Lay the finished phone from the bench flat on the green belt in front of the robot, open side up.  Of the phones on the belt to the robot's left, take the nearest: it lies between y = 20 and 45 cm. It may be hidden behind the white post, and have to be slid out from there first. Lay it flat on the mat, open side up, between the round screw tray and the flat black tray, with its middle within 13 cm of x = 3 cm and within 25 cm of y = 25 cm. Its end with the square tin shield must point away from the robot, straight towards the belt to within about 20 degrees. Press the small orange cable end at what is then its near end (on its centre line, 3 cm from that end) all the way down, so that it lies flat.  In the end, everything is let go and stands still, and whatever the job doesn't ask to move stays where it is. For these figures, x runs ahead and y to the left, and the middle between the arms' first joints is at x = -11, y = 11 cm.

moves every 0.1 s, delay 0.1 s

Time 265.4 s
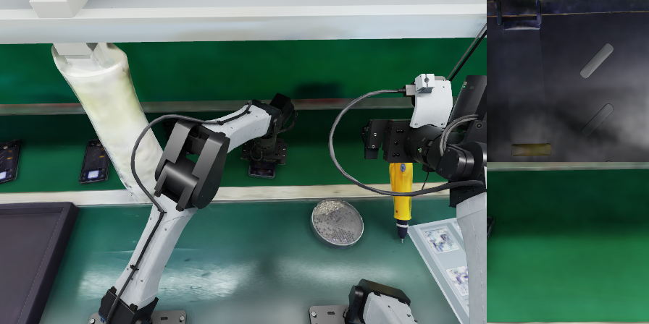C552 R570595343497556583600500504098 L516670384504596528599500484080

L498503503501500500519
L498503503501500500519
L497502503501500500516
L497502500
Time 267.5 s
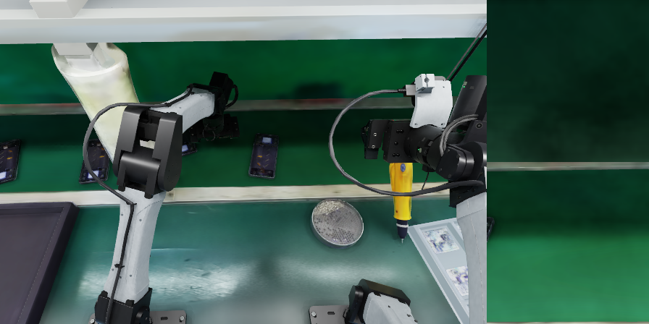C552 R570595343497556583600500504098 L472663404492591540597499523098

L455473538516484500500
L470477529513489500500
L482479524511492501500
L493482518509495500500
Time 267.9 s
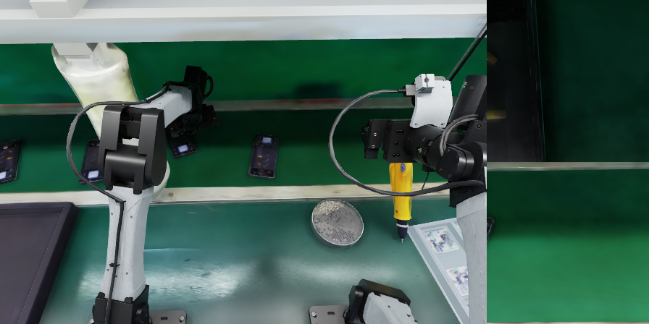C552 R570595343497556583600500504098 L457661411485587547594497535098

L500484514507497500500
L502485512506498500500
L503486510505498500500
L503486510505498500500
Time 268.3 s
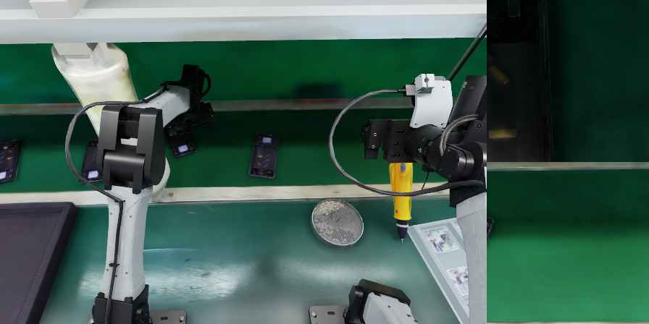C552 R570595343497556583600500504098 L457660412485586548593496536098

L503486510505498500500
L502488508504498500500
L501493504503499500500
L501498501
